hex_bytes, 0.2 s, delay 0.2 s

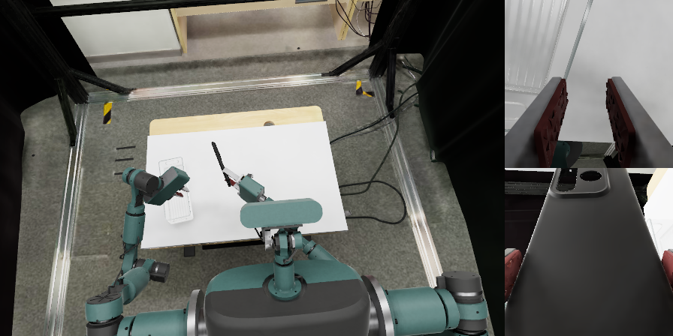R -109 1083 433, -80 -1 60, -1 100 1, 78. L -281 1160 400, 35 93 13, 76 -37 54, 21. Camera 1288, -2 92 39, 100 2 0

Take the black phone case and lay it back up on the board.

80080080080080080091185E68F80A97984E990C03
